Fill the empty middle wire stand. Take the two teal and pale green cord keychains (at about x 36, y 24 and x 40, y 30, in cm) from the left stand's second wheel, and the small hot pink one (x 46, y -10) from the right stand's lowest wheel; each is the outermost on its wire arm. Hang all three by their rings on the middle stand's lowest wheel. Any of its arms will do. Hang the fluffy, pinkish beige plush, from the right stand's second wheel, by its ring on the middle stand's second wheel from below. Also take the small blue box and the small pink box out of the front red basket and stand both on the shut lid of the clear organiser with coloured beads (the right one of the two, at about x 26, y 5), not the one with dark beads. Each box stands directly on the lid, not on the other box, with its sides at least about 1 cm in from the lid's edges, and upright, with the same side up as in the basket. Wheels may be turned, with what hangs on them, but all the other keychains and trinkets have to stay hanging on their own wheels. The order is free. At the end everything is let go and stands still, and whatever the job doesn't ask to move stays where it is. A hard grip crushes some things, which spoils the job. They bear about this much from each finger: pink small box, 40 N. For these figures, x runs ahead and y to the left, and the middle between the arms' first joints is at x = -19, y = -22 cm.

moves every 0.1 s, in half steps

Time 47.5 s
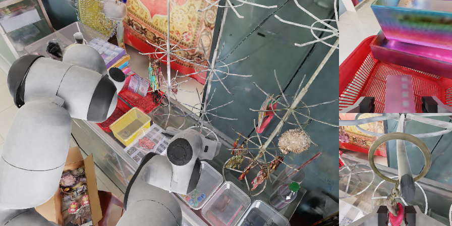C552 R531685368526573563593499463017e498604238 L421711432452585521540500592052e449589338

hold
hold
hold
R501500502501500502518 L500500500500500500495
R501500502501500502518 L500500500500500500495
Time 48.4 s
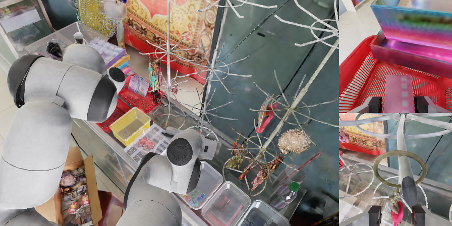C552 R531685368526573563593500463033e498604238 L421711432452585521540500592037e449589338

L500500500500500500495
L500500500500500500495
L500500500500500500495
L500500500500500500495
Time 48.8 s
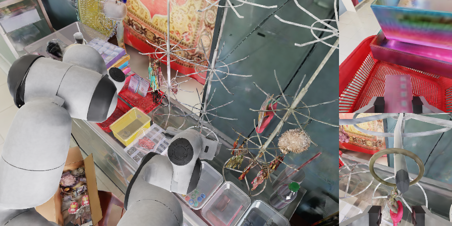C552 R531685368525574563593500462033e498604238 L421711432452585521540500592025e449589338

L500500500500500500495
L500500500500500500495
L500500500500500500495
L500500500500500500495
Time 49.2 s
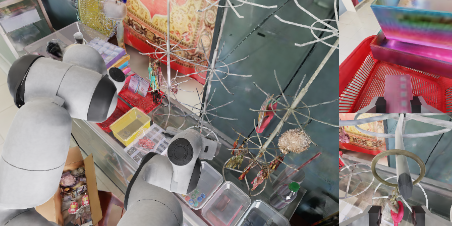C552 R531685368525574563593500463033e498604238 L421711432452585521540500592023e449589338

L500500500500500500495
L500500500500500500495
R494500485 L505486497500500500508
R487500470 L511470496
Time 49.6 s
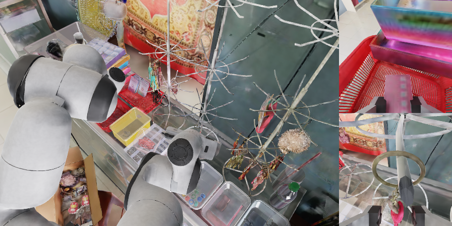C552 R531685368525573563593500463033e498603238 L421710432452585521540500591023e449588338

R483500454 L523450489
R478498441 L534432483
R477486425501500497500 L533416474499504503500
R480476414505502497500 L529404470499508503500
